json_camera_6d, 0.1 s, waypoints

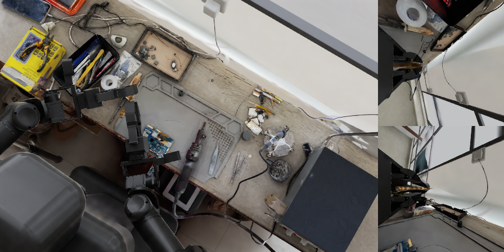R -170 -60 1271, -15 -99 5, 9 4 99, 31. L -166 -108 1273, 96 -21 17, 20 14 -97, 9. Camera 1363, 0 -14 -99
{"right": {"position": [-0.170, -0.060, 1.271], "rotation": [0.984, -0.155, -0.086, 0.093, 0.039, 0.995], "gripper": 0.031}, "left": {"position": [-0.166, -0.108, 1.273], "rotation": [-0.182, -0.967, -0.180, 0.204, 0.142, -0.969], "gripper": 0.009}}

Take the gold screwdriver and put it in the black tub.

{"right": {"position": [-0.137, -0.053, 1.284], "rotation": [0.965, -0.160, -0.209, 0.235, 0.164, 0.958], "gripper": 0.032}, "left": {"position": [-0.196, -0.088, 1.276], "rotation": [-0.154, -0.946, -0.287, 0.394, 0.207, -0.895], "gripper": 0.004}}
